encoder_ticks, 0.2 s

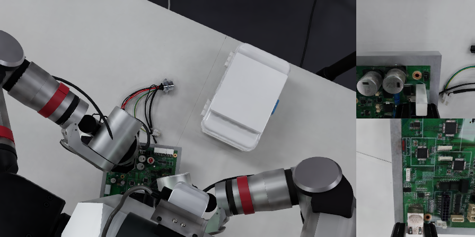R joints -78 -21 103 -114 135 -70 107, 104 17 105, -2 9 -100, 96 30 0, 16. L joints -68 57 -99 -125 -142 -64 64, 175 167 102, 1 0 -100, 96 29 1, 13. Camera 146 16 1166, 14 6 -99, 41 -91 0
1164,1810,3226,749,3587,1249,3260,16,1274,2699,924,629,437,1320,2771,13

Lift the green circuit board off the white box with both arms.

1189,1830,3238,773,3608,1246,3287,0,1282,2679,911,655,428,1333,2793,0
